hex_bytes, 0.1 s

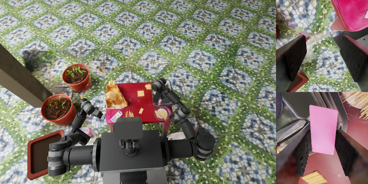R 183 1192 620, 0 100 1, -45 0 -89, 30. L -354 1164 452, 3 100 7, 89 0 -45, 44. Camera 1266, 0 86 51, 100 0 0

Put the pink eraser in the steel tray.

89A76E8788088137D8AED8008008008008008007DC
